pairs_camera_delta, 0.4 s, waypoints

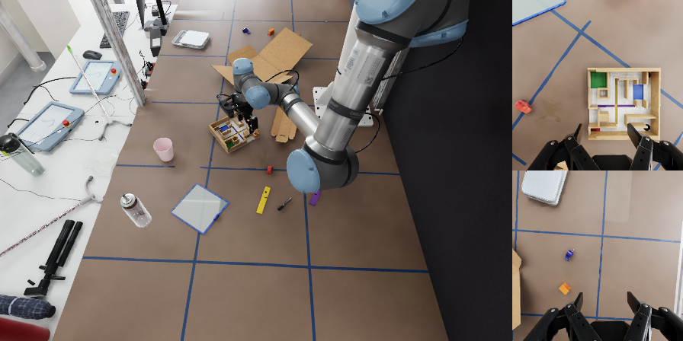R 9 -1103 1762, 3 53 85, -5 -85 53, 87. L -44 -194 1299, 0 57 82, -56 -68 47, 88. Camera 1020, -1 -57 -82

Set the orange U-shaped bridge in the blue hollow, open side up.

L: position x=-1 y=+10 z=+14 rotation rx=-0.3 ry=+0.1 rz=+0.1 grip=-43
